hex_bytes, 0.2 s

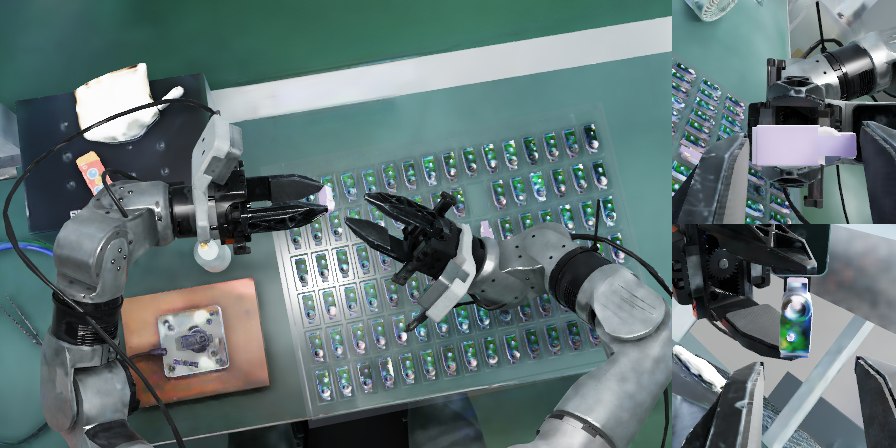R 26 911 151, -84 -45 31, 54 -61 59, 28. L -20 890 160, 99 6 10, 12 -66 -75, 32. Camera 1101, 0 99 15, 100 0 0

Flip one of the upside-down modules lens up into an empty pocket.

7FE801800800800800A877F97FE7FC7F97FA805FFF
